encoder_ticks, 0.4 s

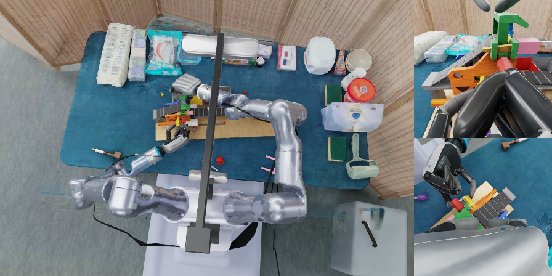R joints 99 -79 10 -78 -49 15 0, 408 145 203, -40 33 -85, 57 82 5, 12, tips -10 102 112, -23 122 132, -28 81 85, -45 82 78, -63 85 73. L joints -2 -100 -27 -74 156 57 89, 341 151 110, 95 11 -28, 12 -99 -1, 15, tips -6 94 115, 14 115 144, 16 84 79, 34 89 74, 51 87 66. Camera -70 -10 1304, 29 3 -96, 9 -100 0
3179,1153,2164,1155,1491,2222,2049,12,-10,102,112,-23,122,132,-28,81,85,-45,82,78,-63,85,73,2021,915,1740,1209,3819,2693,3061,15,-6,94,115,14,115,144,16,84,79,34,89,74,51,87,66

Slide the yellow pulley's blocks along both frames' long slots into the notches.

3179,1154,2162,1154,1491,2217,2049,11,-10,102,112,-23,122,132,-28,81,85,-45,82,78,-63,85,73,2026,925,1742,1218,3820,2711,3056,0,-6,94,115,14,115,144,16,84,79,34,89,74,51,87,66
